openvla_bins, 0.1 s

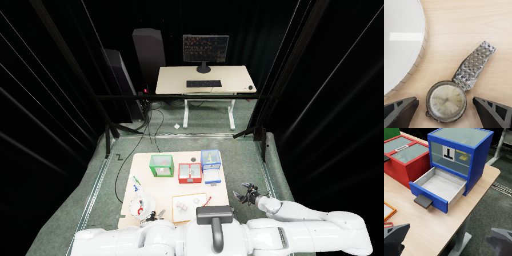R 316 410 1066, -50 -14 85, 79 -48 39, 78. L -246 640 1112, 1 24 97, 100 1 -1, 54. Camera 1274, -1 -64 -77

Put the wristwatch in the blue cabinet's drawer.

128 128 128 128 128 128 254 128 128 128 128 127 128 176
